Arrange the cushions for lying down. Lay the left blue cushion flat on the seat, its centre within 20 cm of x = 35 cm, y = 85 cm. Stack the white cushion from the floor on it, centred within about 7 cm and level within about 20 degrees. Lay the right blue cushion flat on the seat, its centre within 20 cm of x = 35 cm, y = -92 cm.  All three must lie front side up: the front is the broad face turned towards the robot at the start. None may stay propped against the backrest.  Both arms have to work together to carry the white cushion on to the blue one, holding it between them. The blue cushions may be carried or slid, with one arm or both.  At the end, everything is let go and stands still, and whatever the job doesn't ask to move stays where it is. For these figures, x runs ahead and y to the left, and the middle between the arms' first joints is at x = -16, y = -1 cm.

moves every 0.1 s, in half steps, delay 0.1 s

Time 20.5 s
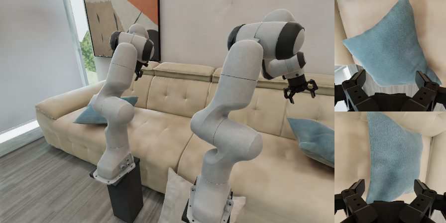C526 R692586460549586485580449468085e576506391 L422585582448586496577544455085e455515465

R508480498500520491500 L523478476494506510500
R507486496500516491500 L517482481495506507500
R503486498499514494500 L513482483497506506500
R504486500499510494500 L511484487496504505500
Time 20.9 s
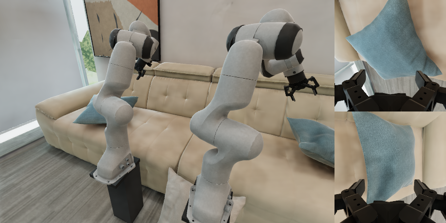C526 R693582459551583478572445458085e576506392 L427581576443582495572547449085e456512461

R504490500500508496500 L510488490498502504500
R504494500500508496500 L508490491498502504500
R503494498500508496500 L506488494498504505500
R504490500500506496500 L508488491
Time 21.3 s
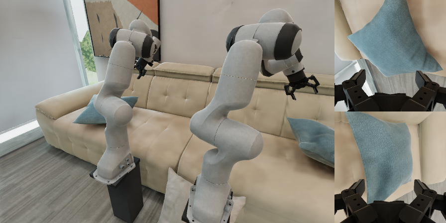C526 R693580459552582475568443453085e576507393 L429579574440580494569548446085e456511459

R503492501500506496500 L508490491498502504500
R503494498 L504492495
L502496499
L499496503
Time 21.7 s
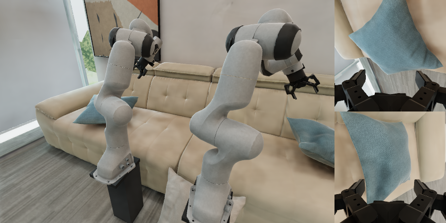C526 R693579459553581474565442451085e576507393 L431577573439579494568549445085e457511458

hold
hold
hold
hold
hold
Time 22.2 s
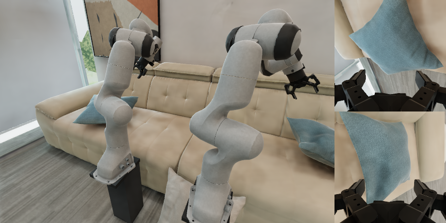C526 R694579459553581474565441451085e576507393 L430577573439579494568549445085e457510458

hold
hold
R485514490500510504465 L516516479496506493465
R471530482499520507465 L534530458492514486465
R464536481500522509468 L541536447492516482468
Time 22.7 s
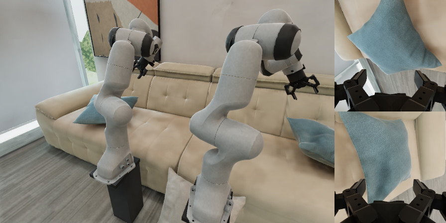C526 R692581457551581471563442448078e576507394 L432579571440580494567546442077e456510457

R467534482500520509477 L536532450493514483478
R467532478500522509486 L532536452491514484489
R466534476500524509495 L540540450490516483500
R464536481502522508500 L542538449490516483500
